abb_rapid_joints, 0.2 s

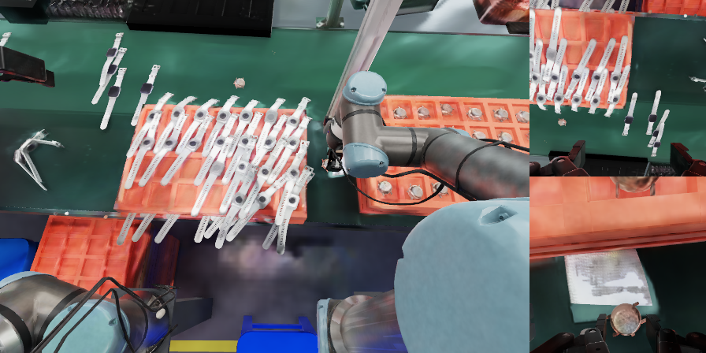R joints 88 -81 129 -138 -90 -84, 434 -189 21, 0 0 -100, -99 14 0, 44. L joints 73 -127 111 -102 -82 -15, 368 370 416, 49 0 -87, -1 100 0, 88. Camera 76 -5 737, 39 1 -92, 1 -100 -1
T_ROB_R: MoveAbsJ [87.6,-81.5,129.0,-137.7,-90.0,-84.0], vmax, fine, tool0;
T_ROB_R: g_MoveTo 44.2;
T_ROB_L: MoveAbsJ [73.3,-126.9,111.1,-102.3,-82.0,-15.3], vmax, fine, tool0;
T_ROB_L: g_MoveTo 87.6;

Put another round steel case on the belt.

T_ROB_R: MoveAbsJ [87.6,-80.0,129.6,-139.7,-90.0,-84.2], vmax, fine, tool0;
T_ROB_R: g_MoveTo 44.0;
